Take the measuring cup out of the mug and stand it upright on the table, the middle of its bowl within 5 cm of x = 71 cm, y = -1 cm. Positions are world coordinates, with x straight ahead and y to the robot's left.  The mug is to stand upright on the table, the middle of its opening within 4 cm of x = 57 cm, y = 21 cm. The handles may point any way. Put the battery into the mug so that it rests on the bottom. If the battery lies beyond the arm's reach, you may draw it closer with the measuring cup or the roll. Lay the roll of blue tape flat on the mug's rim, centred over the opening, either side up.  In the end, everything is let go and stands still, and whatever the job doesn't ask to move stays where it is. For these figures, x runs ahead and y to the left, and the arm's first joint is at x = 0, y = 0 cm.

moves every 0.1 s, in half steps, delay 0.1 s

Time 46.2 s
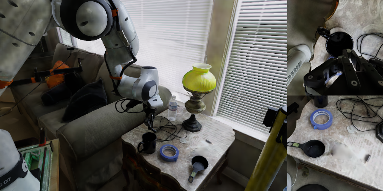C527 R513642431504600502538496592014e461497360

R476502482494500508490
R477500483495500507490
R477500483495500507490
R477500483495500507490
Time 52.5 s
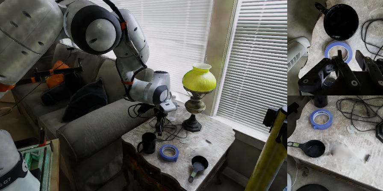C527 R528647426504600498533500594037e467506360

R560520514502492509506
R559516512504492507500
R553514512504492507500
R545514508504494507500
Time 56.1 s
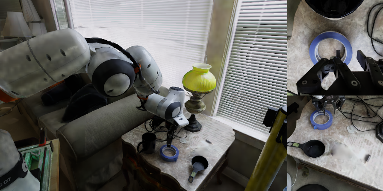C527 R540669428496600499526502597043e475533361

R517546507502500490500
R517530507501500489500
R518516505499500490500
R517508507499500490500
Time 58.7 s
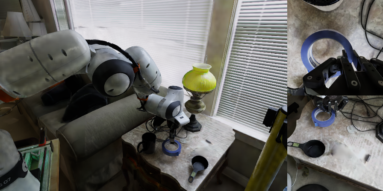C527 R546665431504600501526497596017e474531363

R439378485495500510490
R410416494495500510490
R389444502495500510490
R388462503495500510490
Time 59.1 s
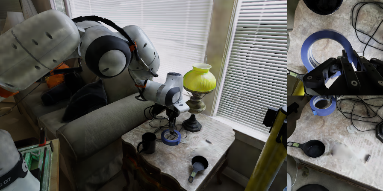C527 R542650433504600501526498596017e472518361

R392468508495500507490
R402468510
R414468509
R430468506
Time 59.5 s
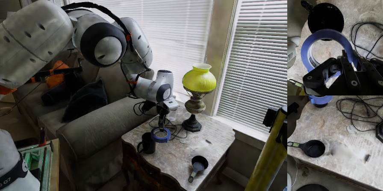C527 R528648436501600500527500596017e469512362

R442468501
R451470498
R458470497
R462472499
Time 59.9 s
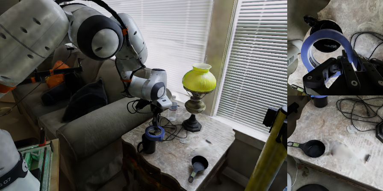C527 R521647438501600500527500596017e466508364

R465472499
R467474499
R469474501
R469474501
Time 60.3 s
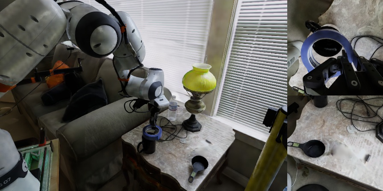C527 R518647438501600499527500596017e465507364

R472474501
R477474499
R480474496
R485476495
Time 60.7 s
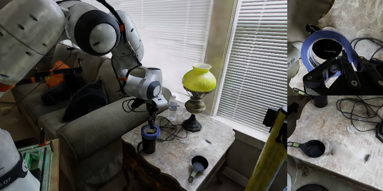C527 R516647439501600499527500596017e465506364

R485476495
R486476496
R486476496
R489478496
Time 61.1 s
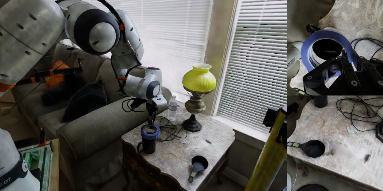C527 R515646439501600499527500596017e464505364

R492484497
R493492495
R496498496
hold
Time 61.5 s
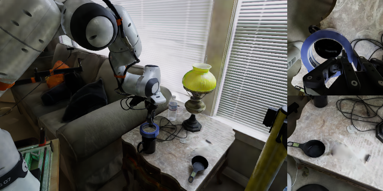C527 R514643439501600499526500597017e463503364

R501504499
R504504502
R503504503
R501504504
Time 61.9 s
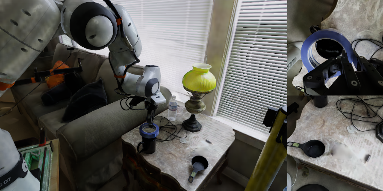C527 R514643438501600499526501596017e463503363

R501504504
R501504504
R503504503
R503504503
R503504503
R504516504
R507526507
R507538507
R509546508
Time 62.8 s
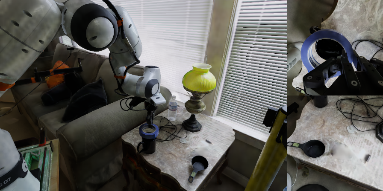C527 R513645438500600499527501596017e464504363

R509542508
R511534506
R514522507
R514512507503498495490
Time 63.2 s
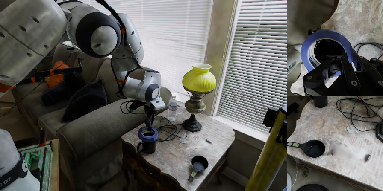C527 R512650438498600499527502596017e465507364

R514506507502498493490
R514502507502498493490
R514502504500498494490
R514502504
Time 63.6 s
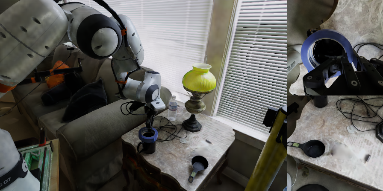C527 R513651438498600499527501596017e466508364

R511506504
R507510505
R501510504
R501508504
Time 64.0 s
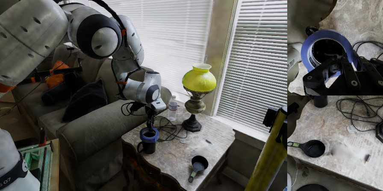C527 R514651438500600499526500596017e465508365

R503506503501500499523
R503502503501500499523
R501502501500500500523
R500502500500500500514
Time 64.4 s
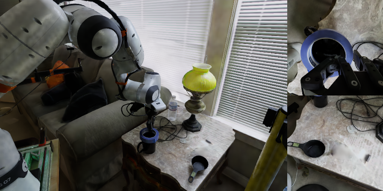C527 R514652439501600500526500597031e465509365

R500502500500500500505
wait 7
R499488499
R496474496
R497448497
R497422497
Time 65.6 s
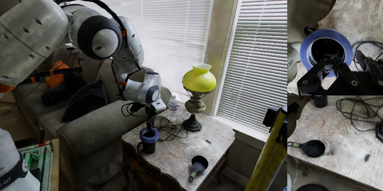C527 R514652439501600500526500597040e466509365

R506388492499500501525
R512366484497502503525
R513368472497502505539
R508380466495500507530
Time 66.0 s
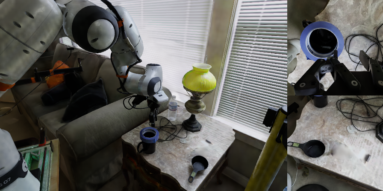C527 R519639441504600501527497596058e463503363

R496412466495498510526
R485440468495496510517
R476466473496496511508
R472482477498496510500
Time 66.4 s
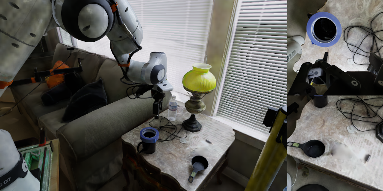C527 R524627440505600501528498596089e461497360

R470488478498496510500
R470488478498498510500
R471486480498498510500
R473486481498498510500
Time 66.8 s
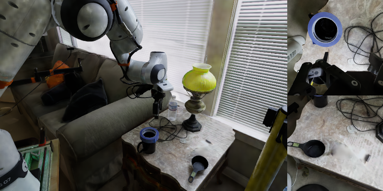C527 R523627439504600500527499596088e461496359

R477484483498498507500
R485486486
R491490492
R496496496
